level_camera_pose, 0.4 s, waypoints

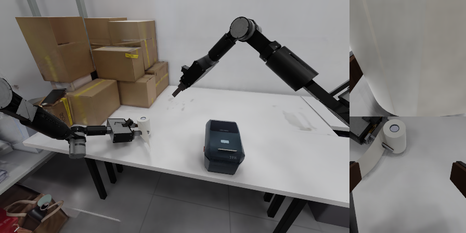R 21 256 622, -56 76 32, 50 0 87, 73. L -158 489 682, 82 31 48, 50 0 -87, 62. Base. Camera 534, 0 52 85, 100 0 0
R505564405444576532550500587073 L461622421582531548550500413062 B500500500

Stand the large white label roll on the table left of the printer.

R505564405444577532550500587074 L460623420582531548550500413052
